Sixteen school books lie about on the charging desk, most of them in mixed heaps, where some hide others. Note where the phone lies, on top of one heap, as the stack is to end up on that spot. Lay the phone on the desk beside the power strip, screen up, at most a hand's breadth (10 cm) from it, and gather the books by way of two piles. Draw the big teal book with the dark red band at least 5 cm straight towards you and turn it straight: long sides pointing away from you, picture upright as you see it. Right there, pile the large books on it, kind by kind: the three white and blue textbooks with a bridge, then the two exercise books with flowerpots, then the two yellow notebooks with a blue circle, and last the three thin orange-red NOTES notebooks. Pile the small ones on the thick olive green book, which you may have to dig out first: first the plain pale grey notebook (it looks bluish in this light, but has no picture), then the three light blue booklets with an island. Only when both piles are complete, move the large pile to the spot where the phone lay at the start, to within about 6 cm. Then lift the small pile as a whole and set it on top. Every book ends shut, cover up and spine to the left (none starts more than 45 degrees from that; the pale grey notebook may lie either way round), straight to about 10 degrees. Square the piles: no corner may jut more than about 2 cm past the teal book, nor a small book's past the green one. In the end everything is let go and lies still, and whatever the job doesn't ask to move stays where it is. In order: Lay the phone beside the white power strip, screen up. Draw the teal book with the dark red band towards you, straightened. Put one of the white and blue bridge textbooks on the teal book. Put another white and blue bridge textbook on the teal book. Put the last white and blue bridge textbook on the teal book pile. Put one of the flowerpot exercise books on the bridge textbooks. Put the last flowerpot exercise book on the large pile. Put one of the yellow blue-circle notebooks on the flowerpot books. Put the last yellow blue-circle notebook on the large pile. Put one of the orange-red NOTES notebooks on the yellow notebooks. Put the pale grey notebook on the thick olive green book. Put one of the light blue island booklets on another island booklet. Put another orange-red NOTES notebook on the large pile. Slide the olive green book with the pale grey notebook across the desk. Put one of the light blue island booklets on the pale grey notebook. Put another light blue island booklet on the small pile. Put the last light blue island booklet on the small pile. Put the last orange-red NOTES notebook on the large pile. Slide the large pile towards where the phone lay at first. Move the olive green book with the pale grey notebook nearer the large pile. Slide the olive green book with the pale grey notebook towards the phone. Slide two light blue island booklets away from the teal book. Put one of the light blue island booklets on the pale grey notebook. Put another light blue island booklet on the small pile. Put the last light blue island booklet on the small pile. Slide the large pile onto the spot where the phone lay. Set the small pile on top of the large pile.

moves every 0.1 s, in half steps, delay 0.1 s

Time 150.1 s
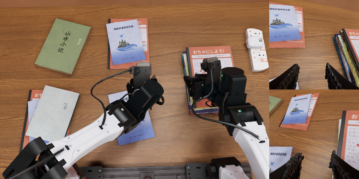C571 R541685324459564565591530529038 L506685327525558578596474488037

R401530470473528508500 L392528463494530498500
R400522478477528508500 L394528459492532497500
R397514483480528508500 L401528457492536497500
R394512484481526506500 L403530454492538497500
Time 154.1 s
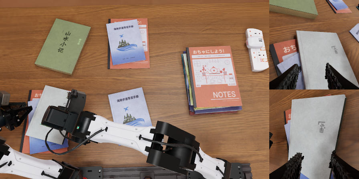C571 R434707297451579537584554494038 L401706305560555558580460455037

R507560505498490496500 L511548495495490494500
R510554507499492494500 L507542497495492494500
R505536506498496496500 L501528498496494495500
R504522508 L500520500496496495500
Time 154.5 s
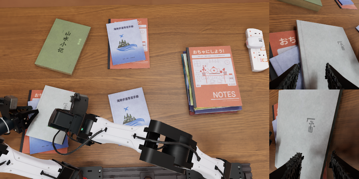C571 R435716296451580535585553497038 L402714305559554560581459458037

R501516508 L500516500498496496500
R501516508 L499516502
R503512507 L500510500
R504510508 L501506498
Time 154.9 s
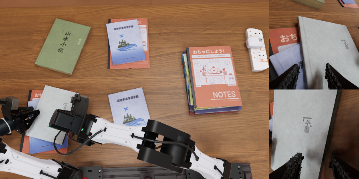C571 R435718296451580535585553497038 L402716305559554560581459458037

R504506508
R503506507
R504506508
R503504507
R503504507
R502502504
